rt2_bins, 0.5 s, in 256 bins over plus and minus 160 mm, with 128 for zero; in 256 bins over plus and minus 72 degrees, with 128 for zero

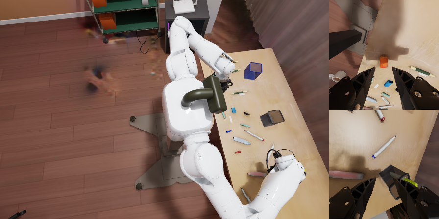R 513 -295 106, 45 -5 -89, 88 16 44, 44. L 313 207 55, 16 -30 -94, 89 46 0, 44. Camera -130 -199 1060, 4 33 -94, 99 -13 0

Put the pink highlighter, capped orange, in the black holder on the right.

0 81 122 103 90 140 188 125 128 128 128 128 128 128 124
